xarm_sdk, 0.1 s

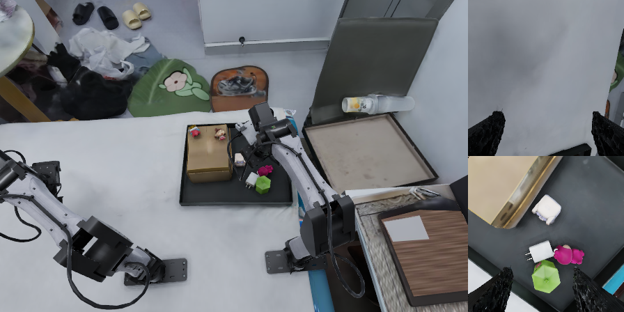R 313 -116 173, 27 20 -94, 55 -84 -2, 56. L 238 476 227, 40 18 -90, 91 4 42, 78. Camera -111 -38 959, 48 -2 -88, -8 -100 -2
right.set_servo_cartesian([312.5, -115.9, 172.8, -178.8, -19.8, 32.7])
right.set_gripper_position(505)
left.set_servo_cartesian([237.8, 475.7, 226.8, 155.1, -8.6, 96.3])
left.set_gripper_position(707)

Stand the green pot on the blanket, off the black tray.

right.set_servo_cartesian([283.8, -128.7, 175.7, -177.0, -23.9, 42.6])
right.set_gripper_position(511)
left.set_servo_cartesian([237.7, 475.4, 227.0, 155.1, -8.6, 96.3])
left.set_gripper_position(705)
